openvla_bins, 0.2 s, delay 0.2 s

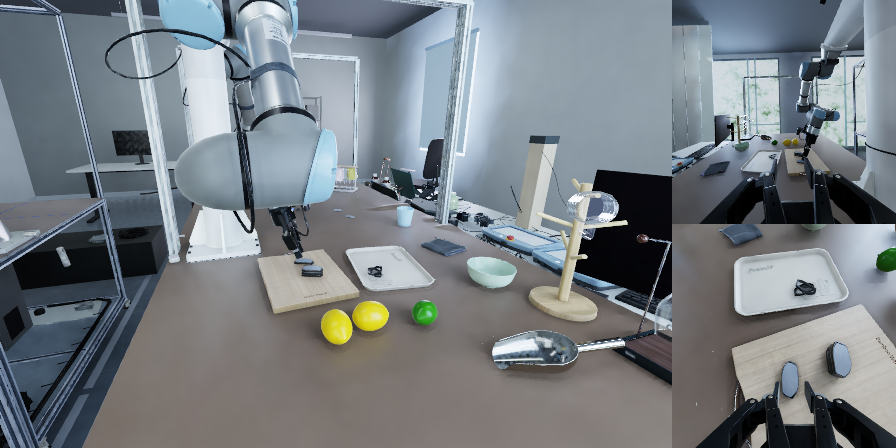R -121 94 1040, 34 90 28, -1 30 -95, 42. L -154 -265 1436, 30 29 -91, -96 9 -28, 46. Camera 464, 0 -95 -31

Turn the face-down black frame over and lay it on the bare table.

128 127 128 128 123 143 120 128 128 128 128 128 128 134
